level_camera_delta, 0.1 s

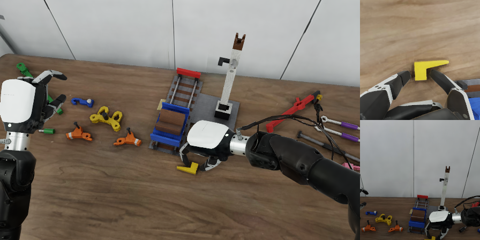R 36 746 252, -13 96 -23, -93 -5 35, 30, tips -9 130 178, -6 181 173, -12 129 110, -34 125 105, -51 127 109. L -299 583 401, 53 59 61, 17 -78 60, 37, tips 54 127 171, 50 185 164, 41 132 105, 62 128 97, 78 128 96. Camera 759, -1 88 47, 100 1 0

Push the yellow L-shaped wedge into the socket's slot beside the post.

R499505499500499500490t500500500i500499500 L500500500500500500505t500500500i500499500
